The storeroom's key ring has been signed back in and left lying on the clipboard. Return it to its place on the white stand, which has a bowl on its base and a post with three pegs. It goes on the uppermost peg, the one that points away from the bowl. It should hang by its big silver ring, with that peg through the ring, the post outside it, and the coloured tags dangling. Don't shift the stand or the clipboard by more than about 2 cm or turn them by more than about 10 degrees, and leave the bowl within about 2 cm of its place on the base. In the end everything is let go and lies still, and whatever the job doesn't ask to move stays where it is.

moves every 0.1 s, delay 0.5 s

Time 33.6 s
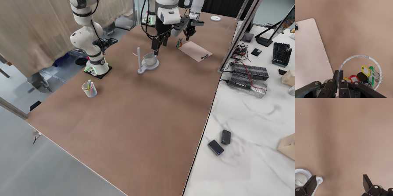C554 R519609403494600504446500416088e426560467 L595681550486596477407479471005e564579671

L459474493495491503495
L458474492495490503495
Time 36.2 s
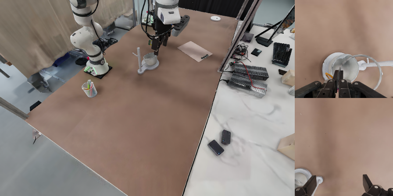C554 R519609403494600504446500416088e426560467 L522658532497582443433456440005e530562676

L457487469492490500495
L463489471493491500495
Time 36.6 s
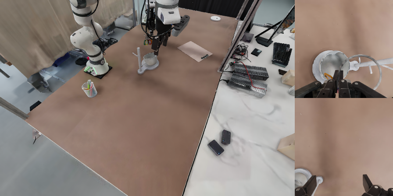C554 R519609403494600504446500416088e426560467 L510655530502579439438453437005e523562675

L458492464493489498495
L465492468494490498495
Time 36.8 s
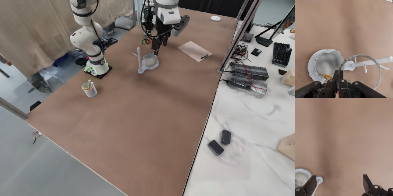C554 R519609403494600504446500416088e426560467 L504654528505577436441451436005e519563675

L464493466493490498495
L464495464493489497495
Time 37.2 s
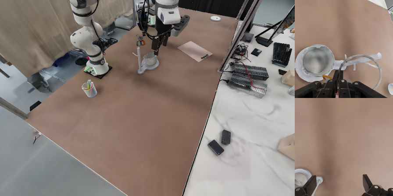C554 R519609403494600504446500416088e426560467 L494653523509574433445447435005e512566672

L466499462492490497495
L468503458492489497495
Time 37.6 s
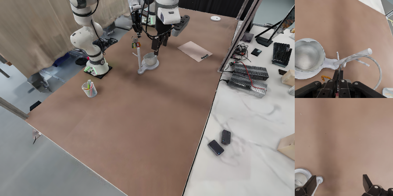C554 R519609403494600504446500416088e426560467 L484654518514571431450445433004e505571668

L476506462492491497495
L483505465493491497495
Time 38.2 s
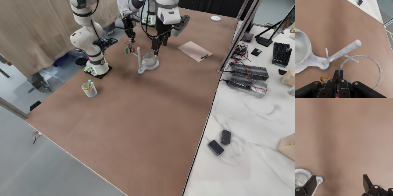C554 R519609403494600504446500416088e426560467 L471660506525565428456442432004e493587659

L492499481495494500495
L493499483496494501495
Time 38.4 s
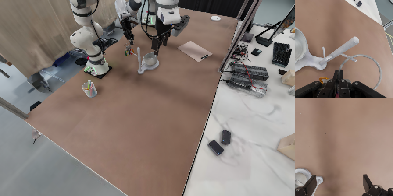C554 R519609403494600504446500416088e426560467 L470661503527564428457441432004e492591657

L494498484496494501495
L494499485496494501495
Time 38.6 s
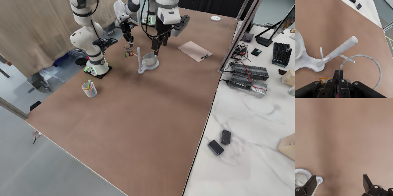C554 R519609403494600504446500416088e426560467 L469663500530562427457441432004e491596655

L494498488497495501495
L495497490497495501495
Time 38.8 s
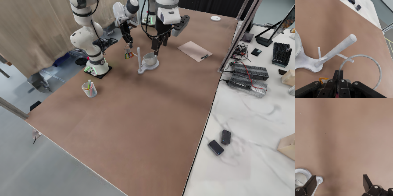C554 R519609403494600504446500416088e426560467 L468664498531561427458440432004e490600653

L496495493497496501495
L497493494498496501495
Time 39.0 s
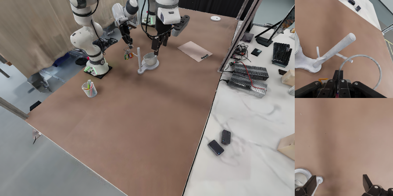C554 R519609403494600504446500416088e426560467 L468665497532560427458439432004e490603653

L497493496498496501495
L497493496498496502495
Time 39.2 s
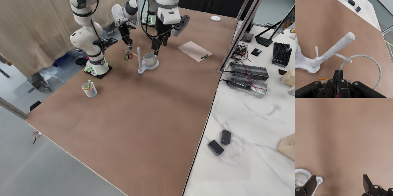C554 R519609403494600504446500416088e426560467 L468666495533559427459439432004e490605652

L496493496498497502495
L495493497
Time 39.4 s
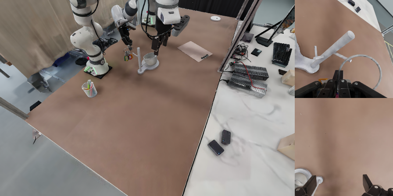C554 R519609403494600504446500416088e426560467 L467666494533559426459439432004e489607651

L496493497
L497495499
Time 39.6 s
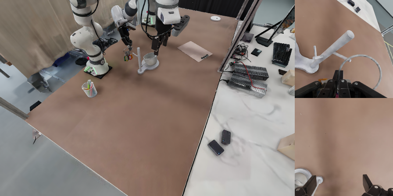C554 R519609403494600504446500416088e426560467 L467666494534559426459439432004e489608651

L499498500
hold
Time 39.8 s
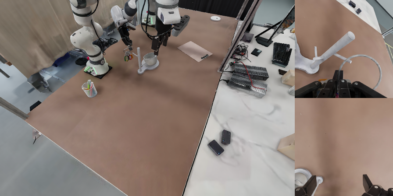C554 R519609403494600504446500416088e426560467 L468666494535558427461438432004e489609650

hold
hold
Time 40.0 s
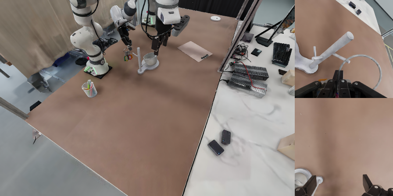C554 R519609403494600504446500416088e426560467 L467665493535558426462437432004e489610650

hold
hold
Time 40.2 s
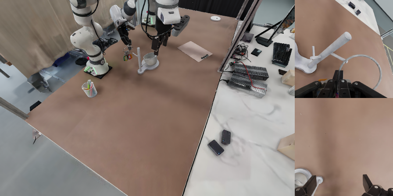C554 R519609403494600504446500416088e426560467 L467665493535558426462437432004e489610650

L506510499501501499495
L512519497501501498495
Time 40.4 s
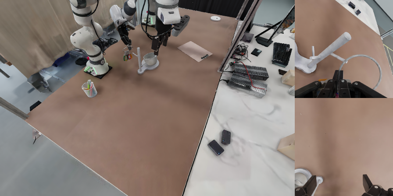C554 R519609403494600504446500416088e426560467 L467664493535558426462437432004e490610650

L516527496502502497495
L517529495502502497495
L512522494501503497495
L507517495500504498495
L503512495499504498495
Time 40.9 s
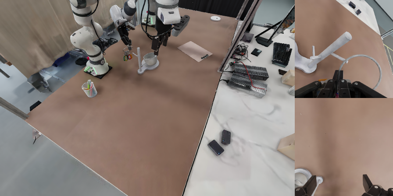C554 R519609403494600504446500416088e426560467 L467665493535558427462437432004e490611650

L502509496498504498495
L501506496498504498495
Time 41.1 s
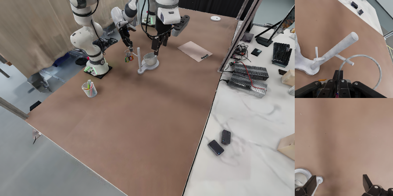C554 R519609403494600504446500416088e426560467 L470670493537559428463438431004e490612649

L501506497498504498495
L502506497498503498495
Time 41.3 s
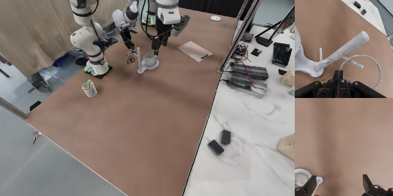C554 R519609403494600504446500416088e426560467 L473674493537560429463440429004e491614648

L502506498498503499495
L502506499498503499495
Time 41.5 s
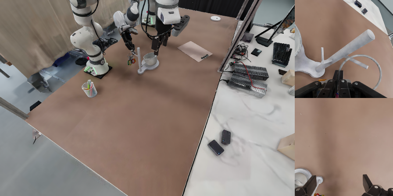C554 R519609403494600504446500416088e426560467 L473677493537560429462440429004e491615648

L502505499498502499495
L502503498498502499495
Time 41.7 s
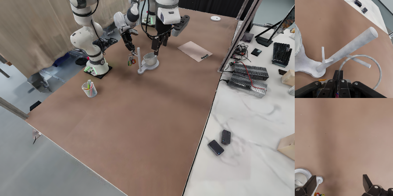C554 R519609403494600504446500416088e426560467 L473678493537560429461440430004e491616648

L501500498497502499495
L501498498497502499495
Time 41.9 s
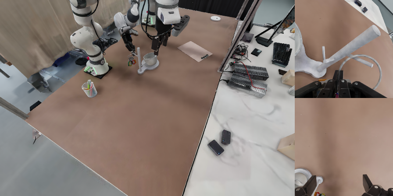C554 R519609403494600504446500416088e426560467 L474679493537560429461441430004e491616648

L500498498497502499495
L500498498498502499495
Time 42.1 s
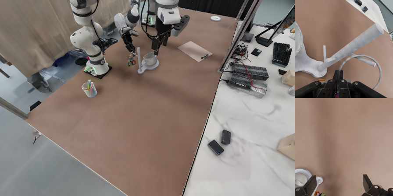C554 R519609403494600504446500416088e426560467 L474681493537560429461441430004e491616648

L500497498498502499495
L500498499
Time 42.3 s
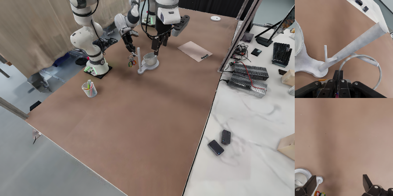C554 R519609403494600504446500416088e426560467 L474681493537560429461441429004e491616648

hold
hold
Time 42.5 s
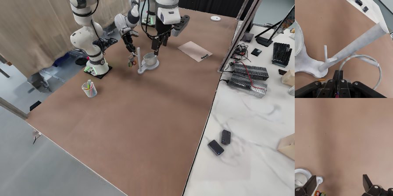C554 R519609403494600504446500416088e426560467 L474682493537560429461441430004e491616648

hold
hold
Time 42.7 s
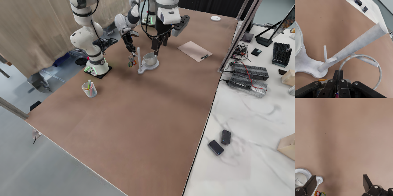C554 R519609403494600504446500416088e426560467 L474681493537559428460440430004e491616648

hold
hold
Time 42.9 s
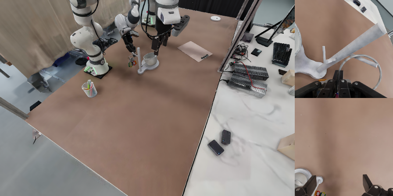C554 R519609403494600504446500416088e426560467 L474681492536559427459440431004e491616648

hold
hold
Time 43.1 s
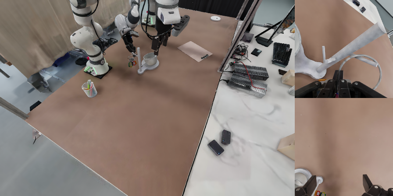C554 R519609403494600504446500416088e426560467 L474681492536558427459440432004e491616648

L501499501500500500521
L500499501500500500521
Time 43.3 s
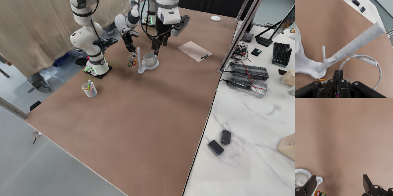C554 R519609403494600504446500416088e426560467 L474681492536558427459440432004e491616648

L500500501500500500520
L500501501500500500510
L500503501
L499503501
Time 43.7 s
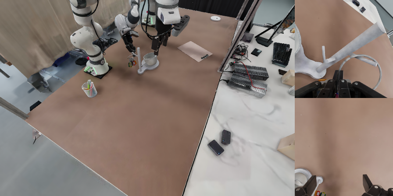C554 R519609403494600504446500416088e426560467 L474681492536558427459440432006e491616648

L499502500
hold
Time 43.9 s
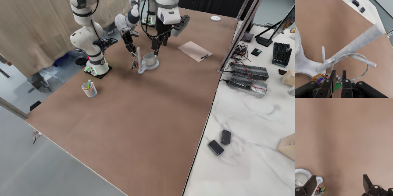C554 R519609403494600504446500416088e426560467 L474680492536558427459439432025e491616648

hold
hold
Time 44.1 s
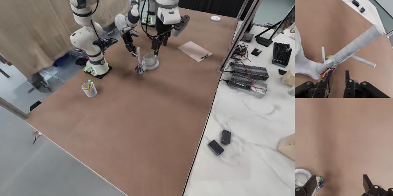C554 R519609403494600504446500416088e426560467 L474680492536558427459440432026e491615648

hold
hold
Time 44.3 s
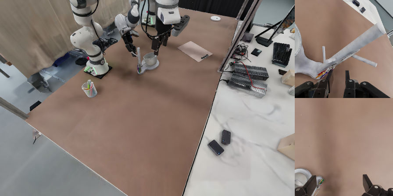C554 R519609403494600504446500416088e426560467 L474681493536558427459440432026e491615648

L497495506
L494489512
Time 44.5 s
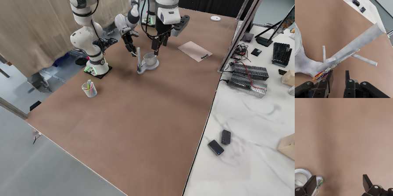C554 R519609403494600504446500416088e426560467 L474681493536558427459440432026e491615648

L488478526
L483468538
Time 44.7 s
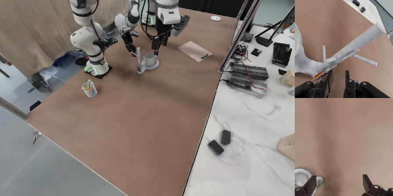C554 R519609403494600504446500416088e426560467 L474681493536558427459440432026e491615648

L480457550502500500540
L479451559503499501540
L485459555503499501540
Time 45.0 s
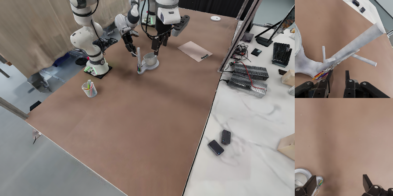C554 R519609403494600504446500416088e426560467 L474681493536558427459439432026e491615648

L492470549503499501540
L501487536504498500540
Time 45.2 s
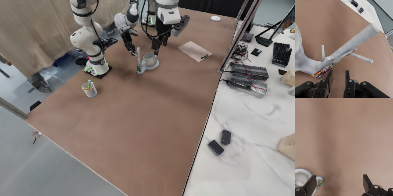C554 R519609403494600504446500416088e426560467 L472678495536557426458439433026e489611650

L506498523503498500530
L507503513503498499521
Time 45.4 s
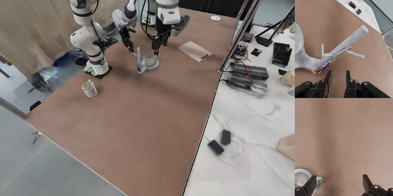C554 R519609403494600504446500416088e426560467 L466669501535556425458438434038e485601656

L506503507502498499512
L504501505
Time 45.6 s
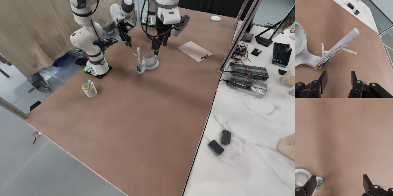C554 R519609403494600504446500416088e426560467 L463664506535556425458438434052e484595660

L502499504
L501498503
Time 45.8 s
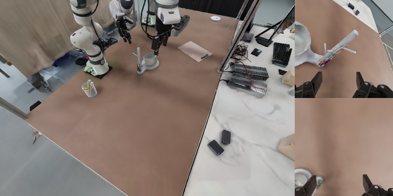C554 R519609403494600504446500416088e426560467 L462661511534557425458438434071e484589663

L501497502
L501498502
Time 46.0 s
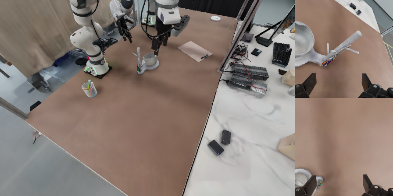C554 R519609403494600504446500416088e426560467 L464662513535558426459439432088e484588664

hold
hold
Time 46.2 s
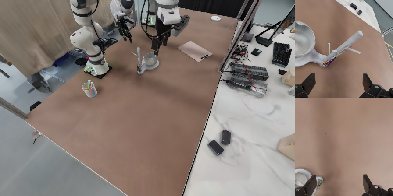C554 R519609403494600504446500416088e426560467 L464662513535558427459439432088e484588664

hold
hold
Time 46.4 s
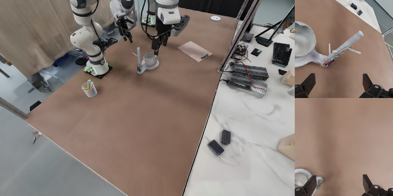C554 R519609403494600504446500416088e426560467 L464662513535558427459439432088e484587665

hold
hold
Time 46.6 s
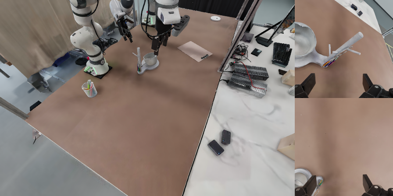C554 R519609403494600504446500416088e426560467 L464661514536558427459440432088e484587665

hold
hold
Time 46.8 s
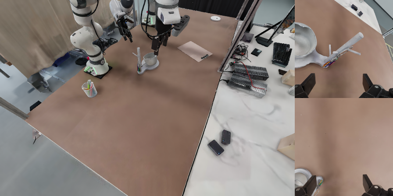C554 R519609403494600504446500416088e426560467 L464661514536558427459440432088e484587665

hold
hold
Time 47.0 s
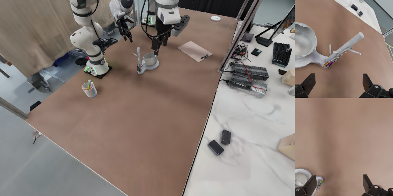C554 R519609403494600504446500416088e426560467 L464662514536558427459440432088e484587665

hold
hold
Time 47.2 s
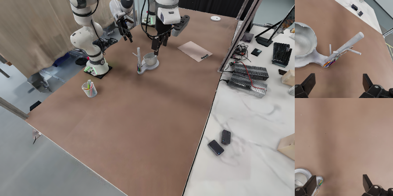C554 R519609403494600504446500416088e426560467 L464662514536558427459440431088e484587665

hold
hold
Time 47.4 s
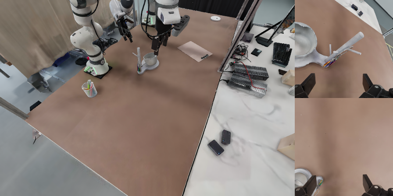C554 R519609403494600504446500416088e426560467 L464662514536558427459440431088e484587665

hold
hold
